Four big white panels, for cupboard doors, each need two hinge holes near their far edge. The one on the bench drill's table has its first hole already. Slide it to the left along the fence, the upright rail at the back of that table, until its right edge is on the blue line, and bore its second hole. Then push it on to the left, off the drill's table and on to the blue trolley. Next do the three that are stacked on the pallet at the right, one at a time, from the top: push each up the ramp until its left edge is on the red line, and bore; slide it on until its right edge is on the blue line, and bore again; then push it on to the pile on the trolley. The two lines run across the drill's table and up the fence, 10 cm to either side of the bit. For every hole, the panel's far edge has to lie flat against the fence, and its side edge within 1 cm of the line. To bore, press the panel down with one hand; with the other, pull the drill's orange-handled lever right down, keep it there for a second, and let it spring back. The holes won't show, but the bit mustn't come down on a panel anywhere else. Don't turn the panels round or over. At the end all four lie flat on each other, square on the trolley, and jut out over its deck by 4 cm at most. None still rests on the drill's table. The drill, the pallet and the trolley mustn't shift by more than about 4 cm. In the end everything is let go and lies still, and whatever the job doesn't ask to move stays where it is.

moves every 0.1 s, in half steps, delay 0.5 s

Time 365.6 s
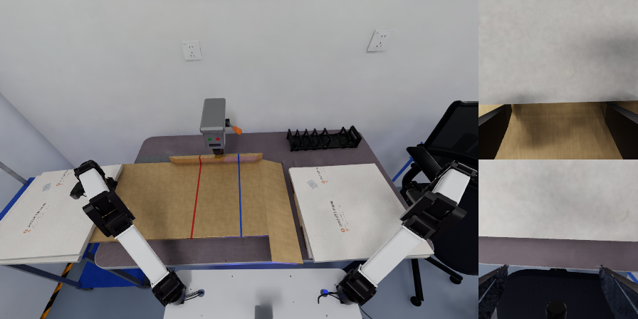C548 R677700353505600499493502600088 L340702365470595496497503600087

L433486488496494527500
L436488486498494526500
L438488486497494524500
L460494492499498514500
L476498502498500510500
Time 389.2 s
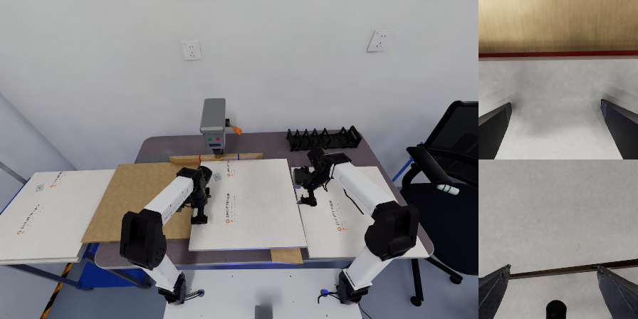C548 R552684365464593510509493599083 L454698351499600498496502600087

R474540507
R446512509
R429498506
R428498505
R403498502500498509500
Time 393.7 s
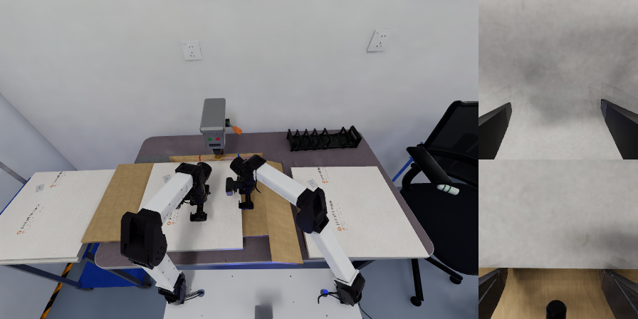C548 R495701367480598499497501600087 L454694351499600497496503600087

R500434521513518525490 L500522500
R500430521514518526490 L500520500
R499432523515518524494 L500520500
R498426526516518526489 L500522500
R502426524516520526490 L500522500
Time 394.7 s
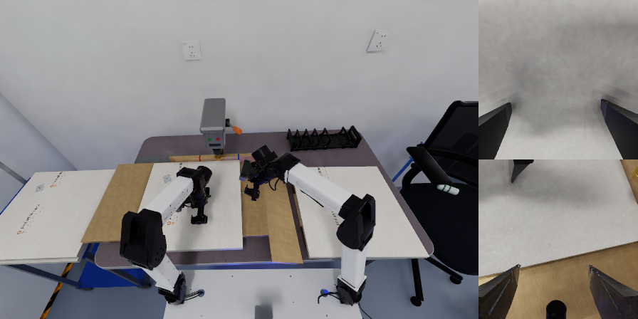C548 R498672370446580525523485596063 L454698351500600499496501600087

R505422527516522526490 L500520500
R506424524517520523495 L499520498
R506420524518520525490 L500520500
R507420526516520526490 L500520500
R507424526516520526494 L499520498
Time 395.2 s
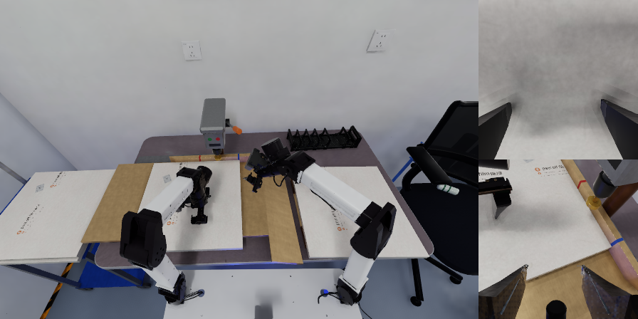C548 R499658373438568538537482591051 L454698351500600499496501600087

R509420525516520526489 L499520498
R509414525517522527490 L500520500
R508420523516520526494 L500520500
R503416528519522526489 L500520500
R499414532518522529490 L499520498
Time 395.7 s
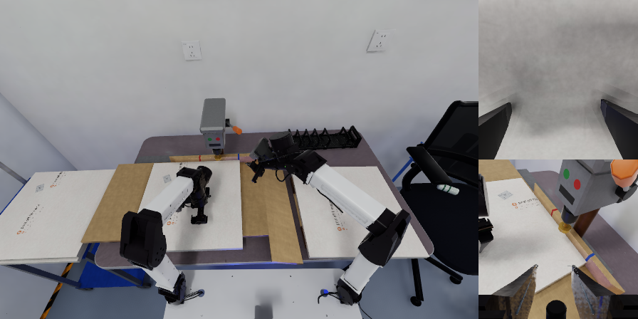C548 R501641377434552554553481583032 L454698351500600499496501600087

R498432526515518524495 L500520500
R488446536516520526500 L500520500
R475448547518524529500 L499520498
R462452561521526534500 L499520498
R457458564521526534500 L500520500
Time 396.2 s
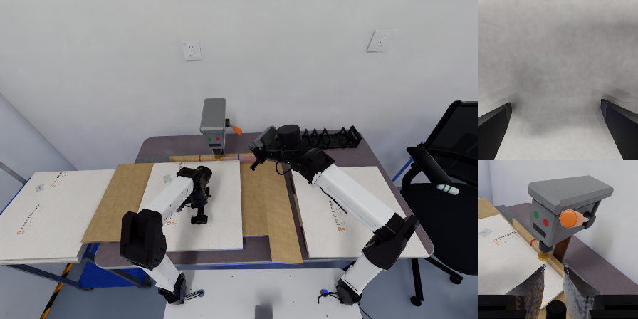C548 R502626382436535568567483572015 L454698351500600499496501600087

R466468550517520527500 L500520500
R467472549514520526500 L499520498
R461468555517520527500 L499520498
R463476549516518526500 L500520500
R482518521508512516500 L500520500
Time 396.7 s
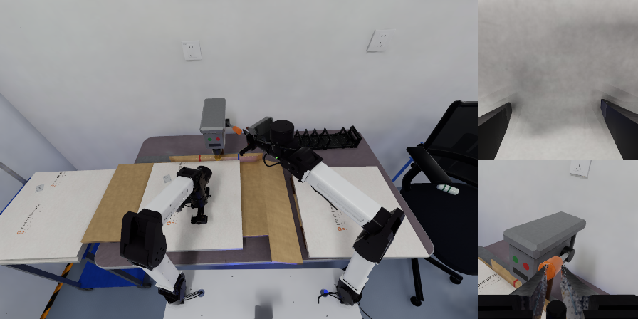C548 R497616391443515581580489559012 L454698351500600499496501600087

R499544498506508511500 L499520498
R503528494505504509500 L500520500
R500544491 L500520500
R498568488 L499520498
R496558493 L499520498
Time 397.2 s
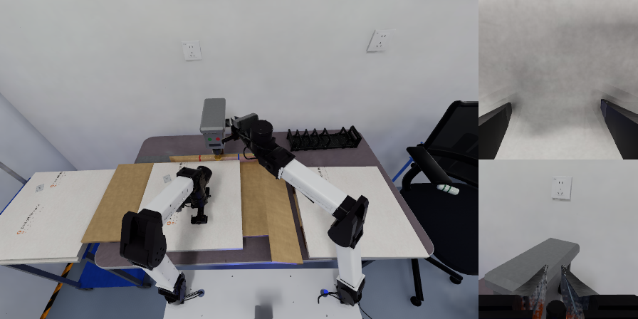C548 R487614402452499588588496548012 L454698351500600499496501600087

R494568494 L500520500
R494586492494500497500 L500520500
R494590492494500497500 L499520498
R494596497494500497500 L500520500
R494602497494500497500 L500520500
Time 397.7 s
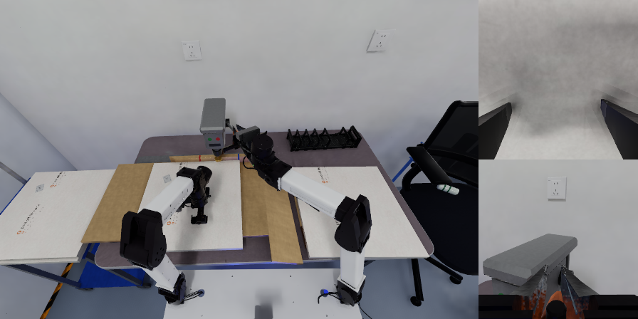C548 R489622400455492589589499545013 L454698351500600499496501600087

R495608498493502495500 L499520498
R494582501493502495500 L499520498
R496580500495500496500 L500520500
R496586497 L500520500
R496598497 L499520498
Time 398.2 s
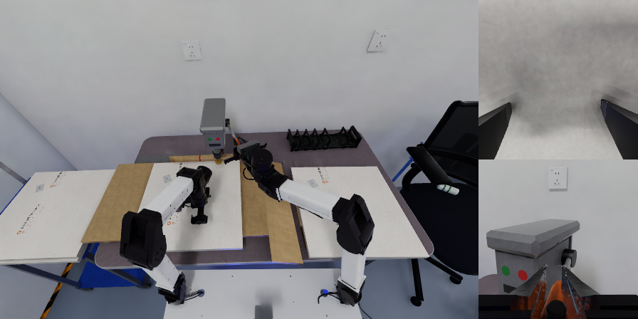C548 R489634397455491589589500546014 L454698351500600499496501600087

R496580497493500495500 L499520498
R496586502489502492500 L500520500
R497594504487502489500 L499520498
R497600504487502489500 L499520498
R496594502486500487500 L500520500
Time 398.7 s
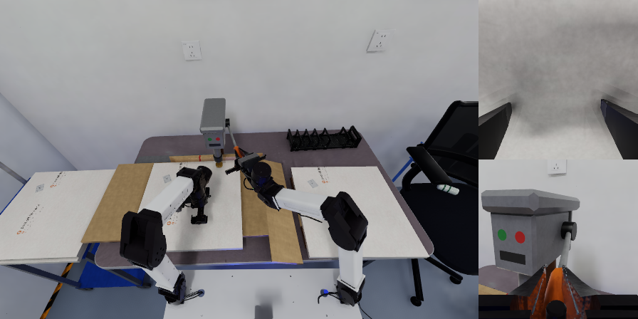C548 R490648397455489589589501545014 L454698351500600499496501600087

R498592501484500486500 L500520500
R496592502484500486495 L499520498
R496594502484502486505 L499520498
R496594502483502484500 L500520500
R496592502483500484500 L500520500
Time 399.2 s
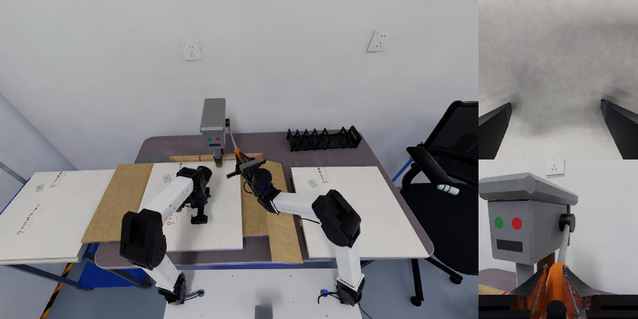C548 R490654397456485588589502545014 L454698351500600499496501600087

R496596502482500483500 L500520500
R495602503479500482500 L499520498
R494602501478500480500 L499522498
R494602501478500480500 L500520500
R491602500477500478500 L500520500
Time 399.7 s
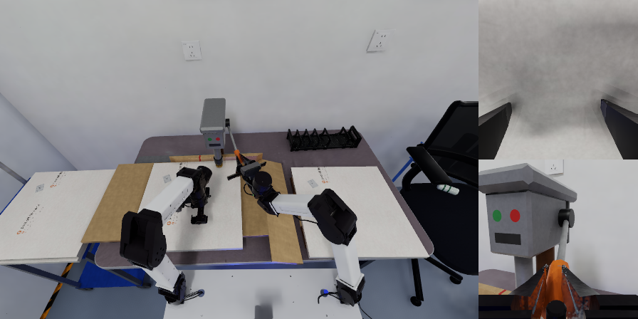C548 R491657398456482588589503545013 L454698351500600499496501600087

R491602500477500478500 L499520498
R492602502474500477500 L499520498
R494602501474500477500 L500520500
R494604501474500477500 L499520498
R492604502474500477500 L499520498
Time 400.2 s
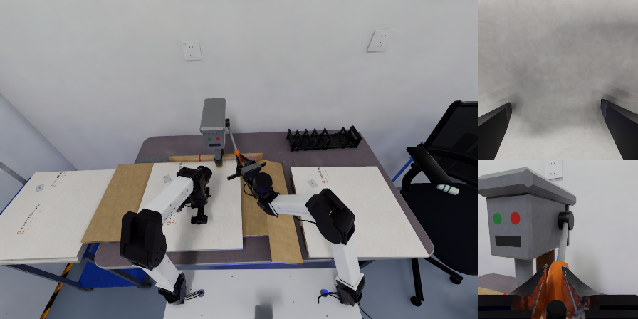C548 R491657398456480588589504545013 L454698351500600499496501600087

R492604502475500479500 L499520498
R494602501475500479500 L499520498
R494602501477500478500 L499520498
R492602502474500477500 L500520500
R492572502474500477500 L500520500
R492544502474500477500 L499520498
R494516501478500480500 L499520498
R493514499484498486500 L499520498
R497492490491498491515 L499520498
R503472480492498493516 L499520498
R510458476492500493510 L499520498
R520480462489498488520 L499520498
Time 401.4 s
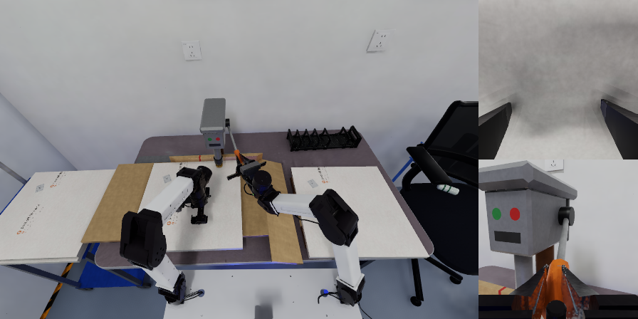C548 R490657398456487589590501545013 L454698351500600499496501600087

R530490446489494483519 L499520498
R550498453491490482521 L511500503
R563508469491488482512 L524478507
R571516480491490482506 L532460510
R544508488494494489500 L520470503
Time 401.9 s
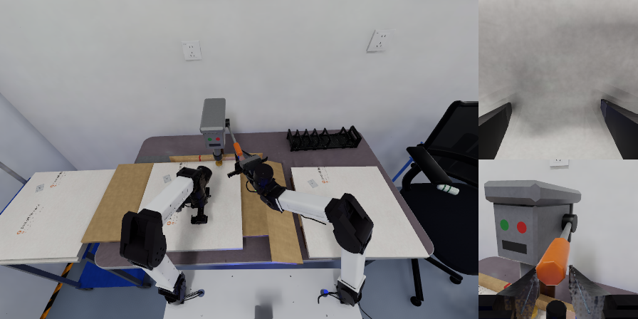C548 R491650394453496588588498547032 L454698351500600499496501600087

R542506489495492491510 L533492507496498497500
R556512490493492488510 L556504516
R574510490492492484505 L572504525
R550504492494492489500 L549504515498496496500
R547508491494490489509 L549502515
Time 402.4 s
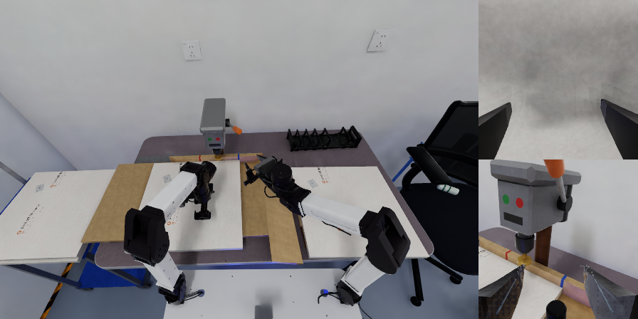C548 R505651385448511584584491553056 L458693354500600499497501600087

R558512490493490488509 L559502521498496496500
R571512489493490483505 L571504523
R548506492496492488500 L548506513
R549510490496492488510 L548504513498498496500
R559512487494490485510 L558504519
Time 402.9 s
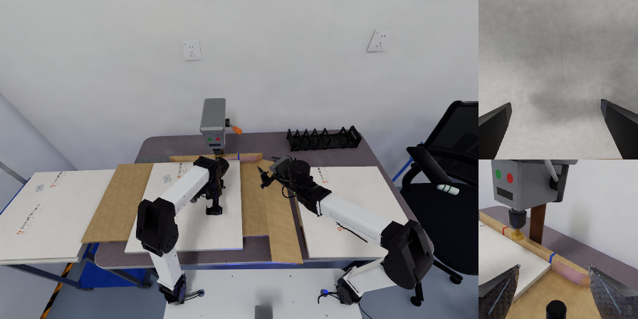C548 R518654383444523579579486560068 L469693358501600498497502600087

R570512487493488483505 L571506523498498496500
R547506491496490488500 L550508512
R546508489496490488500 L545510512496496497500
R557508488495490487500 L552512517
R570510487493488483500 L564518518496498497500
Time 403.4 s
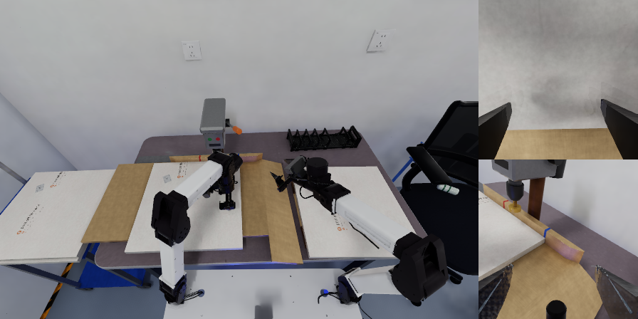C548 R532658380442536573573483566081 L483693364504600498496502600087

R546506489498490488500 L546516510
R545512487498490488500 L521528500
R556514486496488484500 L506540499
R569516486492488481500 L506552499
R546512489495488487500 L507540501
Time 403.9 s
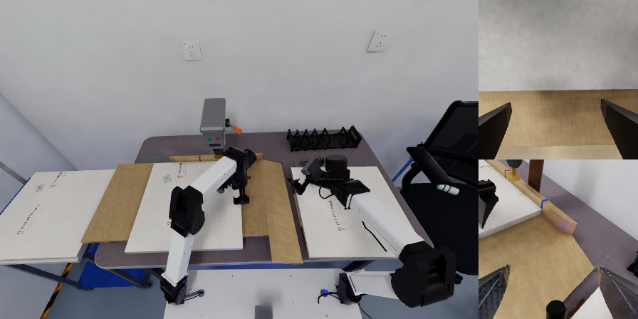C548 R548662378442548566566481573084 L496694369506600499496501600087

R545516487495488487500 L490524498
R556516486494488485500 L473512496
R568520484493488483500 L461504498
R545516487496490488500 L473500501
R545516487495488487500 L472504499
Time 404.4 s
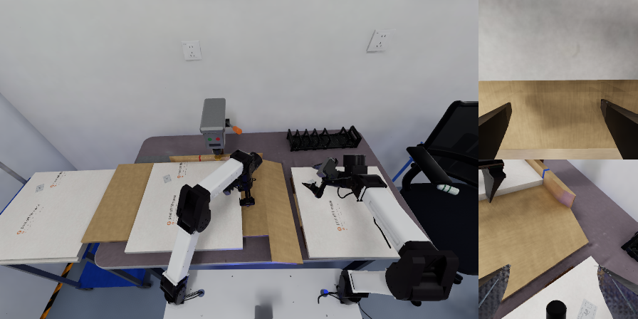C548 R562666375444559558558479579084 L500700370506600498495502600087

R557516488494486485500 L455506497
R570522483492486481500 L443506494
R547518486495488487500 L442508497498496513500
R547518486495490487500 L415512498498496522500
R559520487493490483500 L389516496498496526500
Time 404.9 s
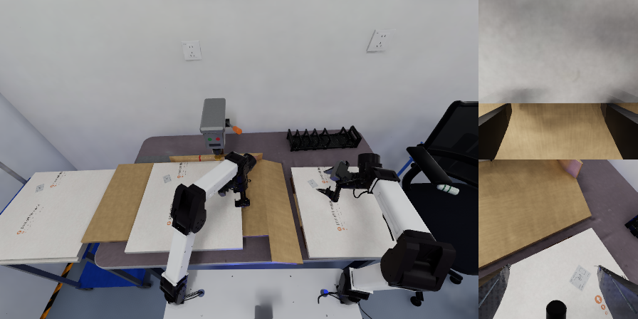C548 R575670371446569549550479584084 L496701370508600498496502600087

R573526484490488481500 L367518496498494530500
R552520486492490486500 L379520499497494533500
R551520484492490486500 L379522499496494536500
R560520486492488484500 L377522495496496536500
R575526483490488481500 L363520494496496536500
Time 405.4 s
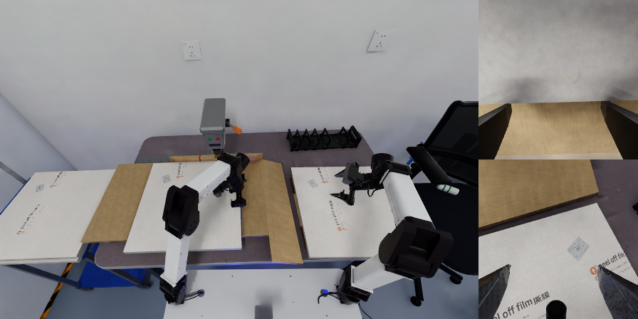C548 R589674368450577541541479589084 L493699369518598498498502600087

R551520484492490486500 L377522495496496536500
R549518485492490486500 L376522493497496538500
R560522486492488484500 L375520494496496536500
R574528481488488482500 L366516495496496536500
R551520484491490487500 L381516493496496536500
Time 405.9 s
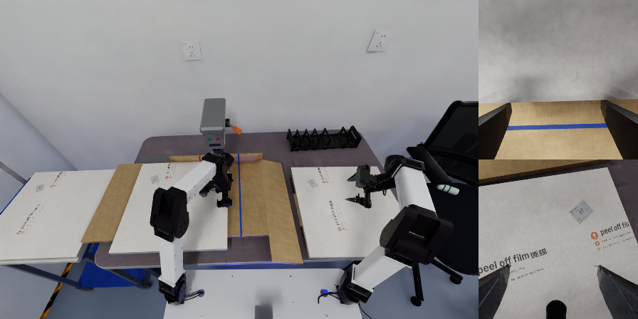C548 R604679365458585532532481593084 L478699369516599498498502600087

R551518484491490487500 L378518492497496538500
R561522483490490485500 L375516492496496536500
R575528478488490482500 L365514493496496536500
R551522484491490487500 L380514492496496536500
R552520486491490487500 L379514490495496537500
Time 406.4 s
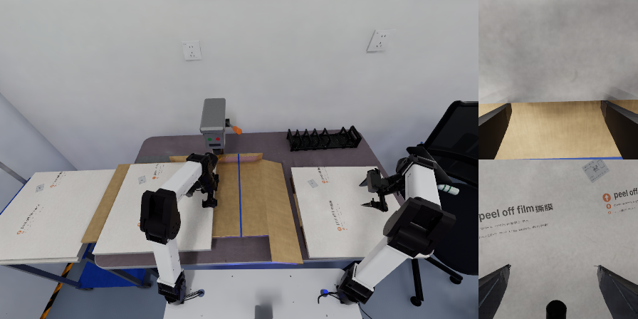C548 R618684361466591523522484596084 L463699369512599498497502600087

R560522484489490483500 L379512490496496534500
R575528478488490482500 L370510490496496534500
R553520485491490487500 L385510489496498534500
R554520487492490486500 L383510490496498534500
R563522487491488482500 L379510490495498532500
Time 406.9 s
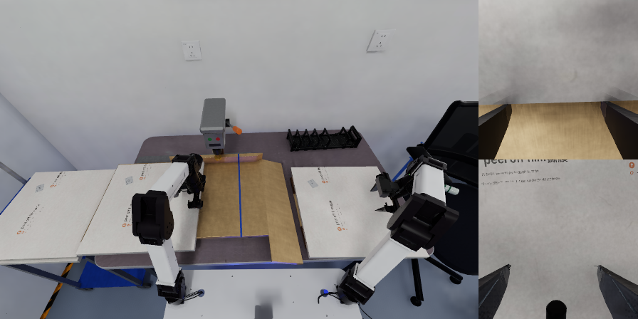C548 R631689358475596514514489598084 L448700368507600498497502600087

R576528482488488482500 L370508490495496532500
R556522486491492487500 L386508490496496534500
R554520491493494490500 L386506490496496534500
R563522496495496491500 L384506491495498532500
R575530492495496491500 L374506490495496530500
